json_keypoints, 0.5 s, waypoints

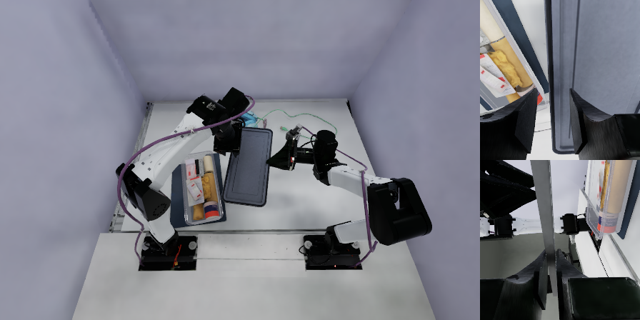R 253 -69 215, 16 98 -9, 0 -9 -100, 9. L 277 72 239, 33 -14 -93, -15 -98 9, 35. Camera -114 37 846, 51 0 -86, 0 -100 0
{"right": {"points": [233.0, -187.3, 226.0, 252.6, -68.1, 229.5, 252.6, -70.8, 200.2]}, "left": {"points": [237.5, 87.9, 351.3, 273.0, 44.7, 241.7, 281.1, 98.5, 236.7]}}

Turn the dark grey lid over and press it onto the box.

{"right": {"points": [225.9, -203.1, 247.2, 245.3, -84.3, 246.0, 245.2, -86.1, 226.1]}, "left": {"points": [212.7, 150.7, 350.5, 276.8, 107.4, 248.6, 273.5, 196.2, 247.5]}}
